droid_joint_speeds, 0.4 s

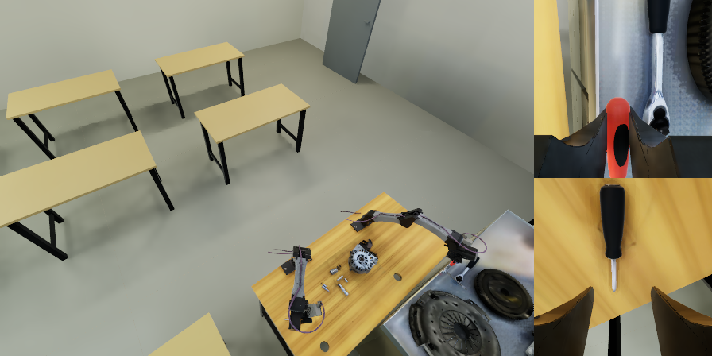R joints -39 106 87 -73 -19 -105, 281 -506 102, 18 28 -94, 91 -42 5, 54. L joints 14 137 139 -65 -32 -79, 524 506 152, 24 60 -76, 93 6 35, 17. Camera 456 -805 1641, -56 33 -76, 50 86 0

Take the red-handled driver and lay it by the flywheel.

[0.01, 0.00, -0.04, 0.05, 0.01, 0.01, 0.38, 0.01, 0.02, -0.02, 0.04, 0.00, 0.01, 1.00]
